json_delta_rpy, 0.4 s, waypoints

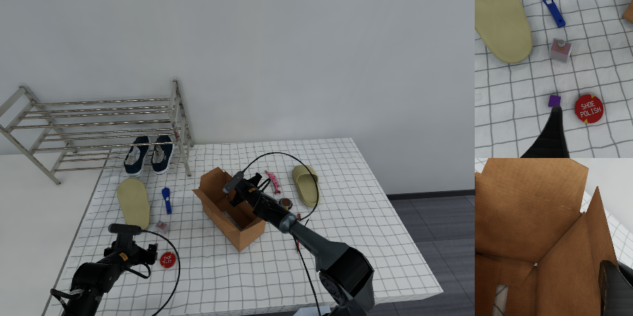R 439 -38 221, 78 32 -53, 57 -70 42, 3. L 214 268 210, 60 -7 -79, -13 -99 -1, 78. Camera -73 -9 926, 67 -3 -74, -4 -100 1

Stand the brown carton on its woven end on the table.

{"right": {"position": {"x": 3.5, "y": -9.8, "z": -5.9}, "rotation": {"roll": 7.8, "pitch": 6.4, "yaw": 0.6}, "grip": 0.00}, "left": {"position": {"x": 0.2, "y": 0.0, "z": 0.1}}}
